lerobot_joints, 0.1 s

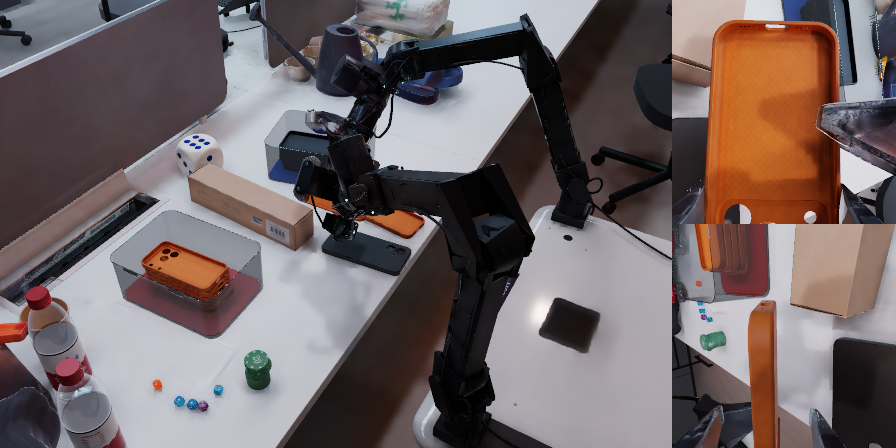R joints 28 114 101 -44 -33 39, 395 19 165, 11 70 -70, 2 -71 -71, 49. L joints -30 85 56 -8 13 -51, 352 52 150, 53 -59 -61, 4 -70 71, 74. Camera -120 866 853, 40 -66 -63, -85 -52 0
{"right_j1.pos": 28.2, "right_j2.pos": 114.4, "right_j3.pos": 101.3, "right_j4.pos": -44.3, "right_j5.pos": -33.1, "right_j6.pos": 39.2, "right_grip.pos": 56, "left_j1.pos": -30.0, "left_j2.pos": 85.0, "left_j3.pos": 55.9, "left_j4.pos": -8.2, "left_j5.pos": 13.2, "left_j6.pos": -51.4, "left_grip.pos": 83}

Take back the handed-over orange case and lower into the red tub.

{"right_j1.pos": 26.5, "right_j2.pos": 112.4, "right_j3.pos": 101.9, "right_j4.pos": -47.9, "right_j5.pos": -33.5, "right_j6.pos": 37.0, "right_grip.pos": 100, "left_j1.pos": -29.1, "left_j2.pos": 85.5, "left_j3.pos": 61.4, "left_j4.pos": -16.0, "left_j5.pos": 12.2, "left_j6.pos": -48.0, "left_grip.pos": 70}
